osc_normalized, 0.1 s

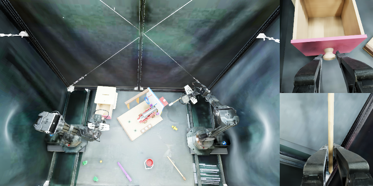R 340 -359 76, 16 41 -90, 78 51 37, 8. L 140 273 63, 77 -7 -64, -7 -100 2, 24. Camera -209 9 1248, 44 -1 -90, 2 -100 2

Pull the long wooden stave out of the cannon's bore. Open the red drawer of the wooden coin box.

[-0.011, -0.003, 0.003, 0.001, -0.006, -0.002, 1.00, 0.000, 0.000, 0.000, 0.000, 0.000, 0.000, 1.00]
